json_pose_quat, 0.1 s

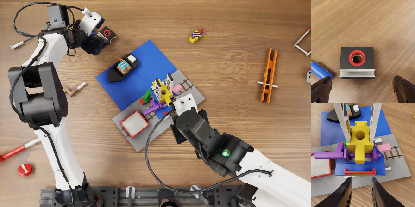R 239 -39 149, 66 33 -68, 44 -90 0, 24. L 562 234 57, 51 -48 -72, -67 -74 2, 73. Camera 29 21 890, 31 1 -95, -1 -100 -1
{"right": {"position": [0.239, -0.039, 0.149], "rotation": [0.091, -0.892, -0.208, -0.392], "gripper": 0.024}, "left": {"position": [0.562, 0.234, 0.057], "rotation": [0.144, 0.865, -0.331, 0.349], "gripper": 0.073}}

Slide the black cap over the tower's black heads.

{"right": {"rotation": [0.092, -0.891, -0.208, -0.392], "gripper": 0.023}, "left": {"position": [0.565, 0.234, 0.059], "rotation": [0.141, 0.864, -0.331, 0.352]}}
